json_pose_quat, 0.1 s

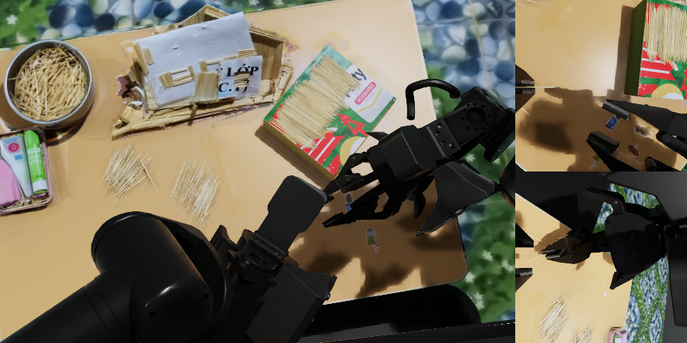R 265 -78 105, -27 81 -52, 95 32 0, 17. L 227 -3 59, 26 -26 -93, -68 -73 1, 0. Camera 154 28 1013, 19 -3 -98, -16 -99 0
{"right": {"position": [0.265, -0.078, 0.105], "rotation": [0.398, -0.508, -0.707, -0.287], "gripper": 0.017}, "left": {"position": [0.227, -0.003, 0.059], "rotation": [0.073, 0.914, -0.359, 0.173], "gripper": 0.000}}

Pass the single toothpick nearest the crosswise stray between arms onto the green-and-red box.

{"right": {"position": [0.264, -0.070, 0.103], "rotation": [0.402, -0.504, -0.709, -0.286]}, "left": {"position": [0.231, -0.005, 0.069], "rotation": [0.080, 0.898, -0.397, 0.174]}}
